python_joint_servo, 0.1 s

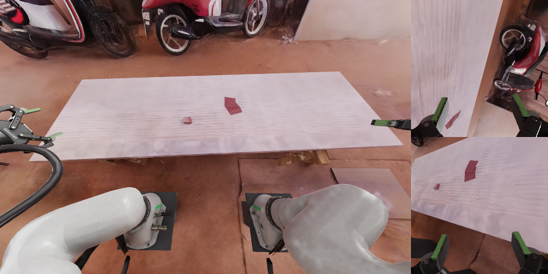R joints 31 -54 -85 -122 1 106 -56, 328 -644 315, 52 64 -56, 38 -76 -52, 91. L joints 20 -50 45 -162 -32 144 -18, 304 597 331, 83 -11 -55, 56 27 78, 91. Camera 65 12 694, 45 0 -89, 1 -100 0
right.servo_j([0.548, -0.950, -1.492, -2.126, 0.020, 1.842, -0.978])
right.gripper.move(0.091)
left.servo_j([0.346, -0.868, 0.782, -2.824, -0.555, 2.505, -0.313])
left.gripper.move(0.091)

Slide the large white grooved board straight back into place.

right.servo_j([0.807, -1.025, -1.753, -1.763, 0.083, 1.650, -0.947])
left.servo_j([0.195, -0.701, 1.073, -2.691, -0.797, 2.471, -0.472])
